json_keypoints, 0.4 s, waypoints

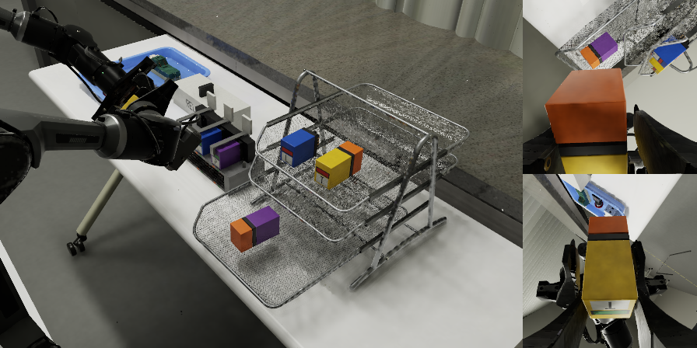R 319 -25 237, 26 91 -32, -80 2 -59, 36. L 346 -15 211, 23 -88 -41, 79 -8 61, 49. Camera 4 -789 704, 49 63 -61, 79 -61 1
{"right": {"points": [287.5, -134.1, 274.9, 341.2, -25.3, 253.3, 296.2, -24.0, 220.1]}, "left": {"points": [318.3, 90.5, 260.4, 373.0, -18.1, 231.9, 318.6, -12.4, 189.5]}}

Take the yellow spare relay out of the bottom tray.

{"right": {"points": [289.1, -135.1, 276.6, 337.3, -26.5, 250.4, 304.6, -25.2, 226.6]}, "left": {"points": [321.4, 93.2, 254.7, 379.3, -13.2, 223.7, 324.0, -8.1, 181.6]}}
